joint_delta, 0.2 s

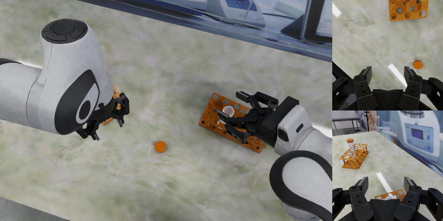R joints 84 -70 -103 -154 -15 174 -127, 498 -118 188, 42 81 -42, 89 -46 2, 64. L joints 5 -18 -13 -156 -12 130 -95, 346 160 181, -14 -7 -99, 78 -62 -6, 58. Camera 172 -50 872, 36 12 -93, 31 -95 0

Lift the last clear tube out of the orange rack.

R453506509495501468508499 L470569487531473533549499
